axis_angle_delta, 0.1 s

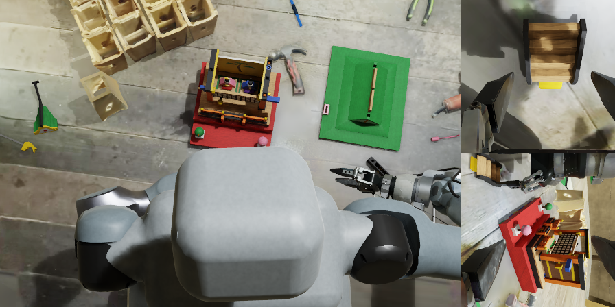R 169 -270 218, 27 88 -39, 20 34 92, 82. L 134 -64 43, -14 -14 -98, 76 -65 -1, 71. Camera 13 18 1544, 17 -1 -99, -3 -100 0

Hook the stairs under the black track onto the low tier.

right position: 0.0 0.0 0.0; gripper: 8.2
left position: -0.1 -0.3 -0.6; rotation: -0.88 0.46 -0.13 0.3; gripper: 7.1
